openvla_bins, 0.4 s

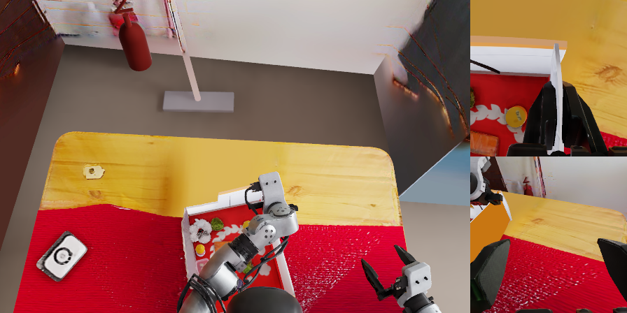R 324 222 877, -38 -67 64, 92 -28 26, 82. L 82 109 1030, -14 -21 97, 97 -21 10, 4. Camera 1070, 1 -43 -90

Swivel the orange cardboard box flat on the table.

128 128 128 128 128 128 255 108 121 131 128 116 102 0
